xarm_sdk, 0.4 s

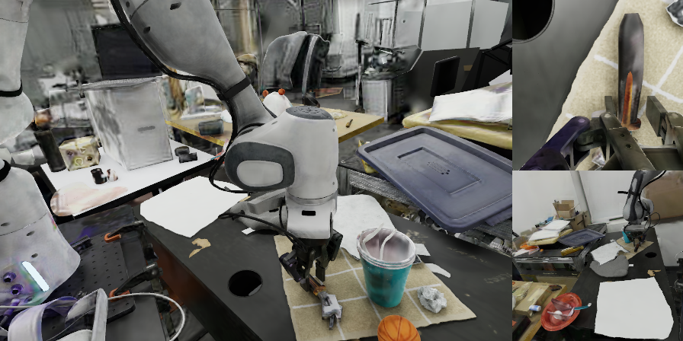R 476 -300 24, 1 0 -100, 100 4 1, 36. Camera 205 -639 480, 41 81 -43, 87 -49 -9
arm.set_servo_cartesian([476.4, -299.8, 24.4, 179.7, -0.1, 92.0])
arm.set_gripper_position(351)

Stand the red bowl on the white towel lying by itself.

arm.set_servo_cartesian([476.1, -300.0, 21.9, 180.4, -0.2, 92.0])
arm.set_gripper_position(352)
